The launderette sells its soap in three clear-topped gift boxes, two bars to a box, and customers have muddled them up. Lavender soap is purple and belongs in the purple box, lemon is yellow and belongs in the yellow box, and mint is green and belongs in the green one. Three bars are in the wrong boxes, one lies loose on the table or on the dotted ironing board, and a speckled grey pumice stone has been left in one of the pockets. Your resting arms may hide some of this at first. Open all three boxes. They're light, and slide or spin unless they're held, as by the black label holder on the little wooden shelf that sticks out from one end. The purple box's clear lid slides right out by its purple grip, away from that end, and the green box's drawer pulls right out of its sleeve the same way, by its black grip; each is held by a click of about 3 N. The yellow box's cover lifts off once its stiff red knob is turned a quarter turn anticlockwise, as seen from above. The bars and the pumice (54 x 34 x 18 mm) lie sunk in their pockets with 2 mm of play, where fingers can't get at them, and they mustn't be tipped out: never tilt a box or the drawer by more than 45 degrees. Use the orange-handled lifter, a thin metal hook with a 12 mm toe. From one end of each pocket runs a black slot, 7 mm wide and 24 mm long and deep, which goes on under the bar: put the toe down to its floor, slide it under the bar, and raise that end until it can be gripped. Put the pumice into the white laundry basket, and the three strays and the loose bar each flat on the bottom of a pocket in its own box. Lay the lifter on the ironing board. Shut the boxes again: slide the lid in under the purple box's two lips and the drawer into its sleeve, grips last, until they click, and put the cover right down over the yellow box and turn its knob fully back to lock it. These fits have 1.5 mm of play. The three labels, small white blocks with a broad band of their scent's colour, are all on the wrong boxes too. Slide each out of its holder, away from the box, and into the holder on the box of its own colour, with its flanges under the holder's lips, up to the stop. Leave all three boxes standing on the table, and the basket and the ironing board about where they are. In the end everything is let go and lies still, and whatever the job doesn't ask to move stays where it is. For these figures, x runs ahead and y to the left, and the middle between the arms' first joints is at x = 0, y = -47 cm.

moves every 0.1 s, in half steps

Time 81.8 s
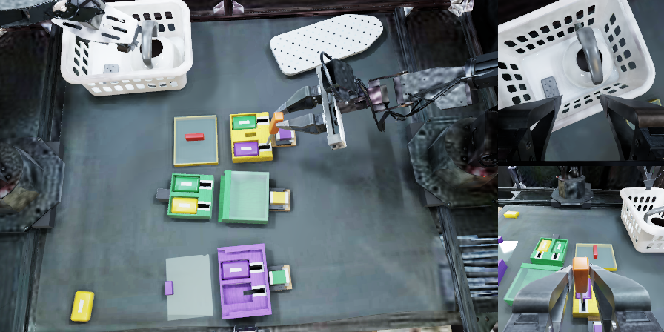C570 R511665333406535494507502400016 L438668375513592537406500534043

R499518516494506502490 L586512444539560487500
R499508512494506500490 L588514440535560484500
R499508510 L593514436531560482500
R499508510 L599514433527562480500
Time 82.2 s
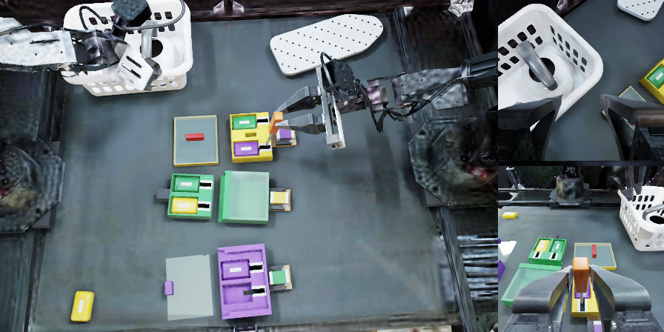C570 R511666334406534495506501400016 L453670365537581546423499564043

R499508508 L601514429526564478500
R500504506 L604518423518564477500
R500502504 L606524419514566479500
L606526419510564479500
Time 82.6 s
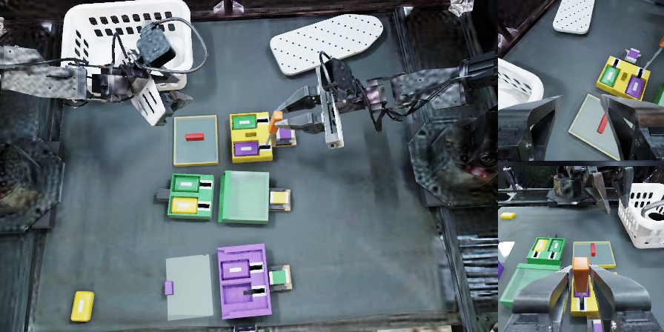C570 R511667335406534496504499400016 L471673352564569535452499588043

L606526417507562480500
L604528413504560478500
L606528415502558476500
L591544436501540480500
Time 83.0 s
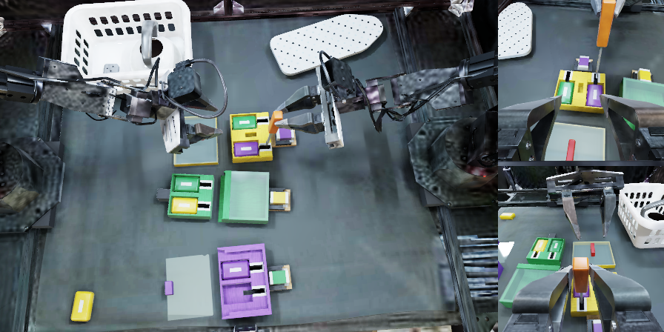C570 R511667335406534496504499400016 L487680338579560511486500599043

L569566457499522486500
L546586479497508492500
L533594490496502494500
L520560497
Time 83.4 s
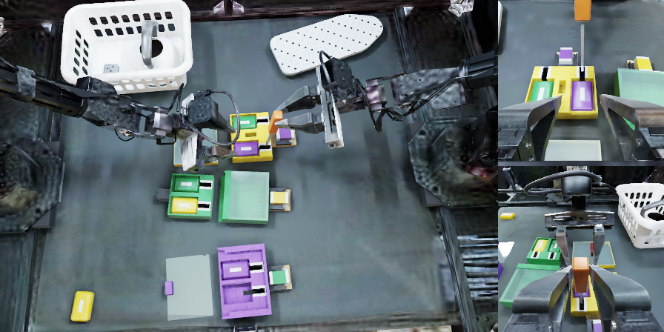C570 R511667335406534496504499400016 L493694335581558505493500600043

L516522499
L512500497
L512494497
L512492497
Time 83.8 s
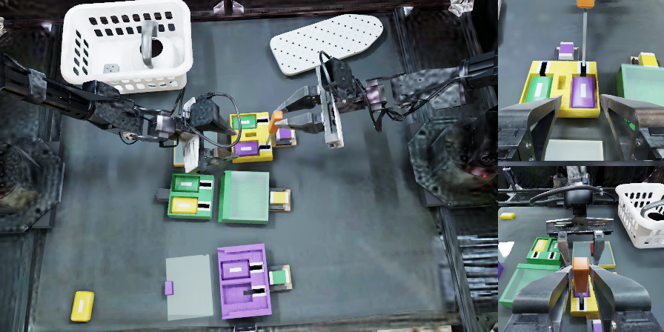C570 R511667335406534496504499400016 L494698335581558506492501600043

L512492497
L510494497
L506496496
hold
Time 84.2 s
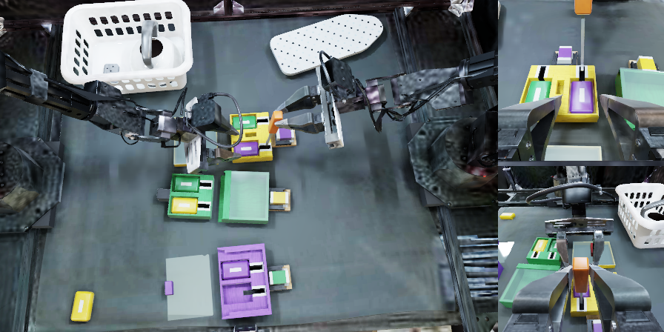C570 R511667335406534496504499400016 L495697334582557506493501600043

hold
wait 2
R500504502 L500506498
R500508500500498500490 L500514496
R502512500 L498518496
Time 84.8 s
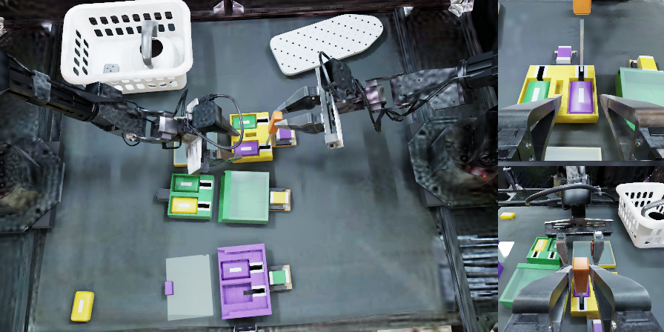C570 R511668335406534495505499400016 L496698334583556506493501600043

R502512498500496500490 L498516498
R502508500 L496512500
R502504500 L496506500
L496504500
